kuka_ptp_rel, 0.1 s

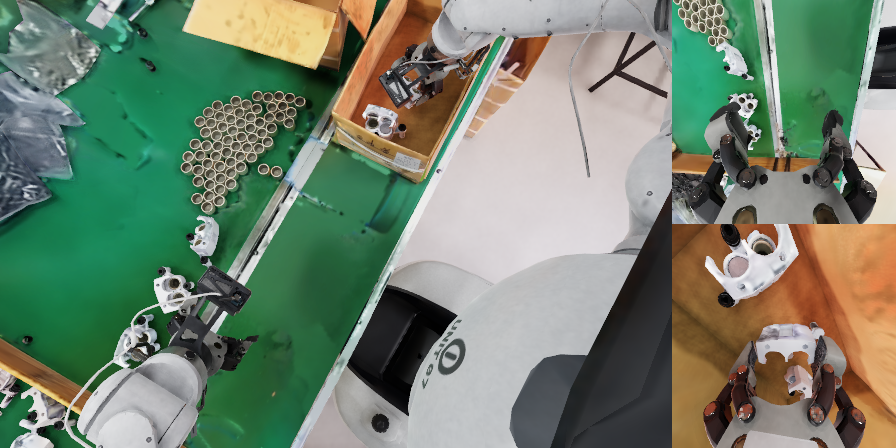R joints -30 -9 3 -87 -53 -36 20, 359 -465 67, 24 18 -95, 90 -42 14, 80. L joints 33 -38 -28 -110 34 -39 -60, 384 133 209, 12 -41 -90, -99 0 -13, 100. Camera 239 22 926, 11 -17 -98, -85 -53 0

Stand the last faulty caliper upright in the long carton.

R: PTP_REL {A1 0.01, A2 0.11, A3 0.00, A4 -0.20, A5 0.08, A6 0.27, A7 0.21}
R: GRIP(94.6)
L: GRIP(100.3)
